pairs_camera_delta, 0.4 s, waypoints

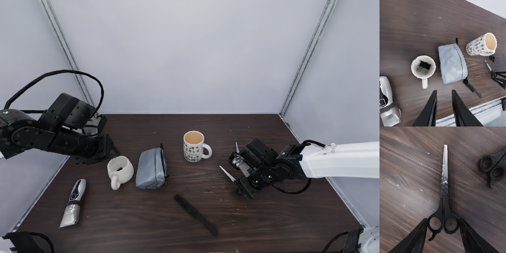R 196 223 589, -20 57 80, 83 -33 44, 54. L -242 87 511, 28 34 90, 94 -27 -19, 23. Camera 578, 0 -78 -63

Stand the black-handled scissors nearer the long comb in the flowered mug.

R: position x=-17 y=-44 z=-70 rotation rx=-13.5 ry=+5.3 rz=+18.9 grip=-7 | L: position x=+0 y=+0 z=+0 grip=-1
